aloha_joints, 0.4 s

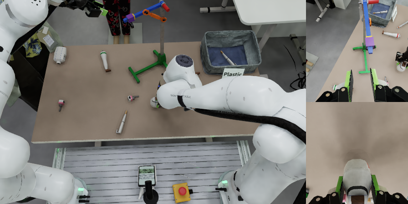R joints 56 -1 -14 -138 20 147 117, 386 -44 57, 0 25 -97, -100 0 0, 49. L joints -10 -12 1 -98 -36 114 60, 563 162 481, 33 -64 -70, -88 -47 1, 34. Camera -140 -8 1093, 45 -1 -89, -4 -100 -1
[-0.182, -0.202, 0.015, -1.707, -0.631, 1.994, 1.042, 0.39, 0.985, -0.026, -0.243, -2.406, 0.351, 2.557, 2.037, 0.55]

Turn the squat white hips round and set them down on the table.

[-0.182, -0.202, 0.015, -1.707, -0.631, 1.994, 1.042, 0.39, 0.991, -0.005, -0.242, -2.412, 0.382, 2.587, 2.024, 0.10]
